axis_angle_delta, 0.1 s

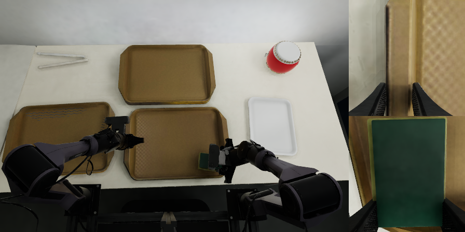R 144 -211 43, 1 23 -97, 100 -9 -1, 56. L 220 165 38, 26 -8 -96, 7 -99 10, 27. Camera -12 -13 942, 36 -1 -93, 3 -100 2

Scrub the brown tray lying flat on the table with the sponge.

right position: 0.2 0.1 0.2; rotation: 0.36 -0.89 0.28 1.0; gripper: 1.6
left position: -0.1 0.1 -0.2; rotation: 0.40 0.92 -0.04 0.5; gripper: 0.0
